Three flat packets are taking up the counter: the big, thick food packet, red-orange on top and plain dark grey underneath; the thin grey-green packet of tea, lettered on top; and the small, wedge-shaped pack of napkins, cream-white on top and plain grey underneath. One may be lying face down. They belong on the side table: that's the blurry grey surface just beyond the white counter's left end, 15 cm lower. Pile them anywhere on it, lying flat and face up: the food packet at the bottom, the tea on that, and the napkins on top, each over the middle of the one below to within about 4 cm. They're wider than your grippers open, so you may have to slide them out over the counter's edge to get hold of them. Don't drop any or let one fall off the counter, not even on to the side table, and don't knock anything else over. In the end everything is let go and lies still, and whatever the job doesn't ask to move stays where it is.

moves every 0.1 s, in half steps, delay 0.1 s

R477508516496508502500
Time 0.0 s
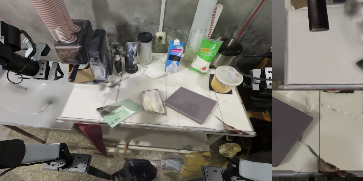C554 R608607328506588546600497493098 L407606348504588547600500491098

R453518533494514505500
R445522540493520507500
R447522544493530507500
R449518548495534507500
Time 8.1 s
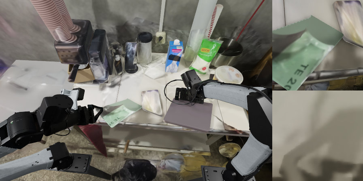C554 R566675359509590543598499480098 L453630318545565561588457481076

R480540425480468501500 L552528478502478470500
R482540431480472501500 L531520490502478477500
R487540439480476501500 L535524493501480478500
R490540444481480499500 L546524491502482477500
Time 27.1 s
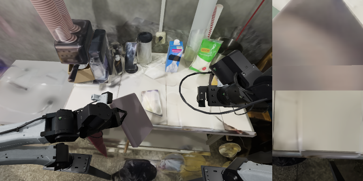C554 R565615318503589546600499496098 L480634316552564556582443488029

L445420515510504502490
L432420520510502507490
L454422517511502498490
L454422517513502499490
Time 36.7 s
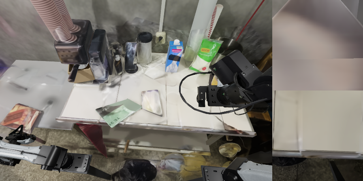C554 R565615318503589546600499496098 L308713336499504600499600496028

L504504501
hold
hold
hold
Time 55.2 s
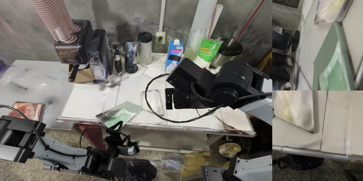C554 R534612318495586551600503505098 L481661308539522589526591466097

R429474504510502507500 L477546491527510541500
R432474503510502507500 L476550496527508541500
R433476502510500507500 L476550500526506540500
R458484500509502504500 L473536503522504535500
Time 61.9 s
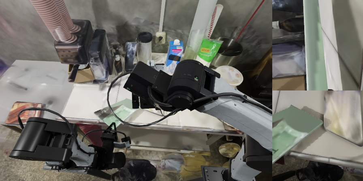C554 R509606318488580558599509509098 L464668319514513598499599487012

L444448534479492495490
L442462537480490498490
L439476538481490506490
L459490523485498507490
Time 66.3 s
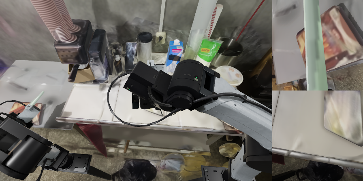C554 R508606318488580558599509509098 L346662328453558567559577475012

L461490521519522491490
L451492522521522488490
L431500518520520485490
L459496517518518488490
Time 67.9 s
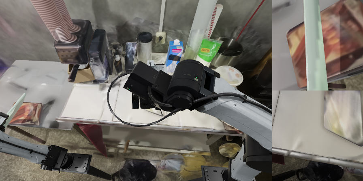C554 R508606318488580558599509509098 L313672327478558578578558478012

L491490513514510498490
L488490514512510496490
L494488513512510496490
L498486513512510501490
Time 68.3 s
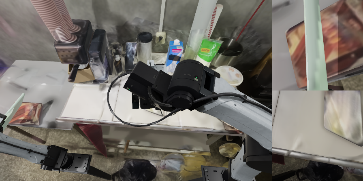C554 R508606318488580558599509509098 L310673327480558579580557478012

L502486514513510502490
L504486515512508501490
L505486513512508501490
L505486513512508501490
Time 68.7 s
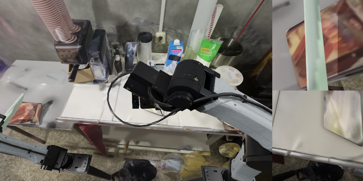C554 R508606318488580558599509509098 L310673327481558579579557478012

L504488512512508501490
L503490510507506500490
L501494506
L502496501
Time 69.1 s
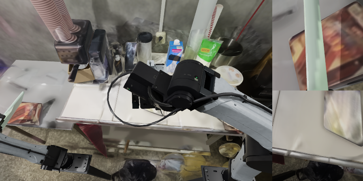C554 R508606318488580558599509509098 L310672328483554582579558478012

hold
hold
hold
hold
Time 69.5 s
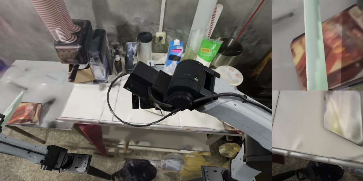C554 R508606318488580558599509509098 L310671329484554583578558478012

hold
L493516503506506512490
L485530507513514524490
L487546508518520530490
L494550508519524528490
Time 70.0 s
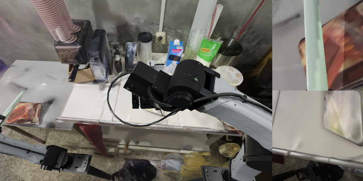C554 R508606318488580558599509509098 L307674329482549585572566478012

L498546510521526532490
L494538513524526536490
L488534514524524539490
L488532514524522539490
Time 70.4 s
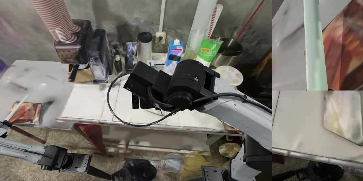C554 R508606318488580558599509509098 L305683330484536592556580478012

L491534513525522537490
L494536513525520534490
L495538511524518532490
L496542509524516529490
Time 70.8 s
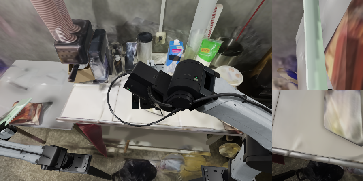C554 R508606318488580558599509509098 L300689333487520597530594485012

L496546509522516521490
L499550509520514514490
L503554510514512505490
L505556511508510496490
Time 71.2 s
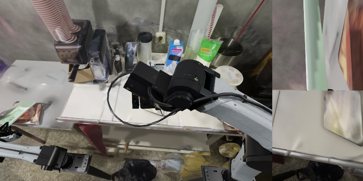C554 R508606318488580558599509509098 L298696334492505600504600495012

L504550512503510495490
L501536513503508500490
L501528513
L504526512498504499490
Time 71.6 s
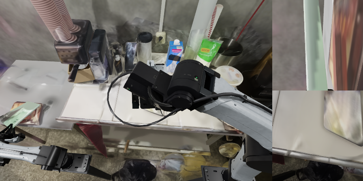C554 R508606318488580558599509509098 L298703335497502600503600498012

L506526512
L504520512
L502520514498502506490
L505526513
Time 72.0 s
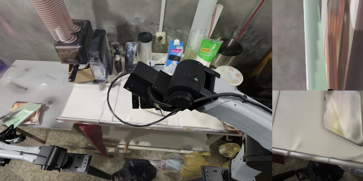C554 R508606318488580558599509509098 L297706335499503600503600498012

L507524515
L508518513
L508514513
L507510515
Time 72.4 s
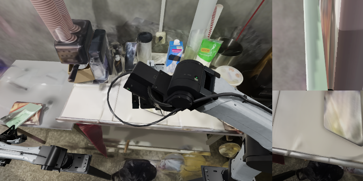C554 R508606318488580558599509509098 L297708335499503600501600497012

L507510515
L507510515
L508510513
L505508511
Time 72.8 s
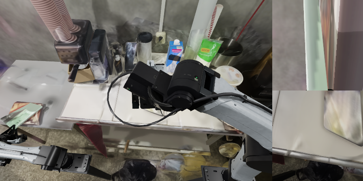C554 R508606318488580558599509509098 L298709336500503600501600497012

L501506506
L499504502
L497504500
hold
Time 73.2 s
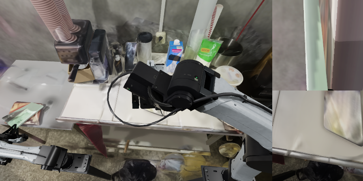C554 R508606318488580558599509509098 L298709337500503600501600497012

hold
hold
hold
hold
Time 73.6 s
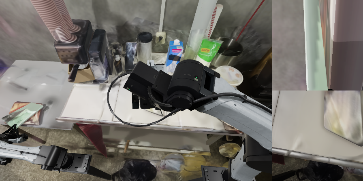C554 R508606318488580558599509509098 L298710337499503600501600497012

R500500500502500501464 L503504500498502499540
R498500499502500501464 L503506500498502499540
R500500500500500500483 L500500500499502504534
L497492500501502508509
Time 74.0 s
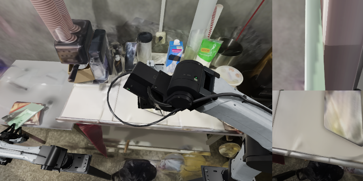C554 R508606318488580558599509509063 L298711337500504600505600496052

L497492493501500508500
L498494486501498506500
R504520522498500499500 L498496479500496503500
R506540543497500498500 L498498472500494503500
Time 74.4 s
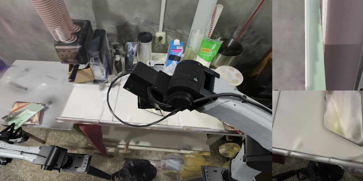C554 R508606318488580558599509509063 L298711337500504600503600496058

R512538538495500494500 L500498476500494503500
R521532539495498494500 L499468467501488498500
R514530542495498497500 L499440460500484493500
R517538546495496494500 L496418458499480487500
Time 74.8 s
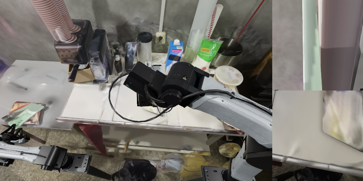C554 R508613324489581557599508509063 L301712335497504600504600496058

R519544553493496493500 L482388463494478488500
R517554559491496491500 L483378469488478486500
R515544545493496493500 L484404477488482496500
R513554548491496491500 L491416479485484504500
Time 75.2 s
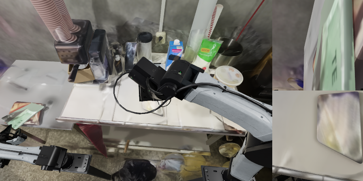C554 R510618331490582556599507508063 L304703331491509599523597493058

R509566553490494490500 L503432478480482493500
R509560546490496490500 L501440481484486498500
R512566550488496489500 L494428481482484505500
R508566555490496490500 L501430481479482495500
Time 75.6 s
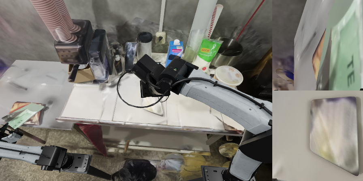C554 R511625339492584554600504509063 L306694329485520597534593486058

R511558547491496491500 L504442483483486496500
R514564546490496490500 L498436486486486500500
R511560544490496493500 L504444488485486494500
R511558547490496493500 L511446488485486490500
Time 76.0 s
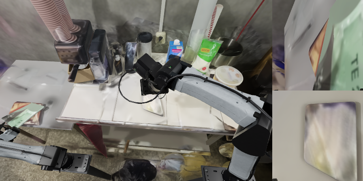C554 R512632346493585552599502510063 L308688327481531593544587480058

R511550532490498493500 L500450490491488499500
R508544527492496494500 L500454493493490500500
R505536528492498497500 L508462496493490495500
R506536529492498497500 L508460499493492495500
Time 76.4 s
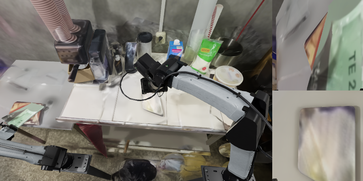C554 R513637351494587549599500511063 L310685325477538589551583477058

R508536530493500495500 L504458498497494498500
R505526528 L502460497496494499500
R503518527 L505464496497494498500
R503516527497498500500 L506462499497494500500
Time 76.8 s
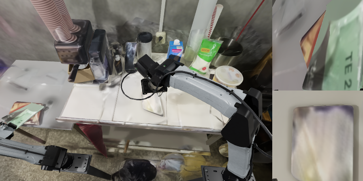C554 R514642353497588547599498511063 L311682325476543587556580476058

R505518528 L506462499497496500500
R503516527 L506464499
R501510523 L503468500
R499506519 L500470500
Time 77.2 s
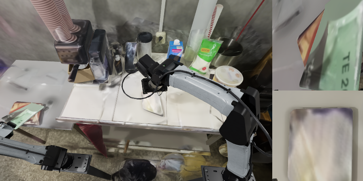C554 R515644355497589546599497512063 L311681325476545586559577476058

R497502518 L502470501
R500502517 L502470501
R500502517 L502470501
R501502513 L502474501
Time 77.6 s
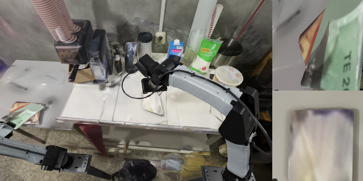C554 R515644356497589546599498512063 L311680325475545585558578476058

R499500509 L504486501
R498500503 L504496501
hold
hold
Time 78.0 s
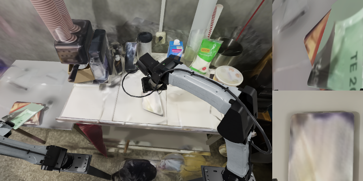C554 R514644357496589546599498512063 L311677325474545586557579476058

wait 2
R500518524498500499500 L502500501501500498505
R500534549496500499500 L502500501501500498505
R499550568494500498500
R500542549494500498500
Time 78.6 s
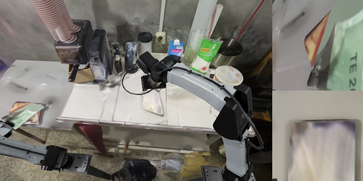C554 R514647362496589545599499511063 L311677325474544586557579476062

R495538545
R490532552496496502500
R492540563494496501500
R499540546494498498500
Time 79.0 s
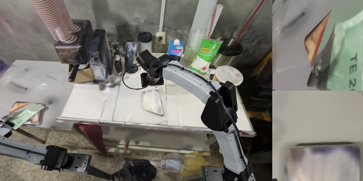C554 R513654372496590544599500511063 L311677325474544586557579477062

R502552536492496497500
R496554534492496497500
R494562540494496498500
R501580530492498497500
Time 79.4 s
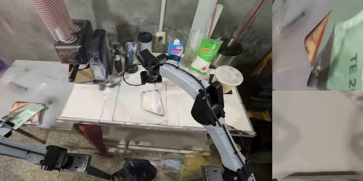C554 R513662381496591542599500511063 L312677325474544586557579477062

R503588517492498497500
R498568506 L525488503496494502500
R501558491495498497500 L553476505493490503500
R504558483493498495500 L567466508489486505500
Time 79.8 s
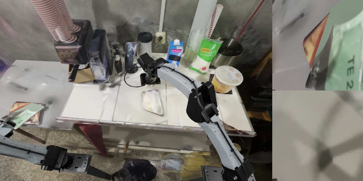C554 R513672386495591542599500511063 L315677326474545586557579477062

R507546483493498495500 L539474503492486504500
R506536485493498495500 L539482500490484503500
R505532486 L547486499488482499500
R504538488 L562478502487480501500
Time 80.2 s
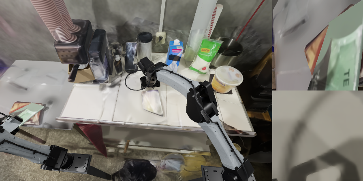C554 R513678386495591541599500512063 L326671328470546583556579476062

R506538485494500498500 L536480498490482503500
R506530485492500497500 L535484495489480502500
R505524482493500495500 L544486497487480501500
R506520485493500495500 L559476500486480502500
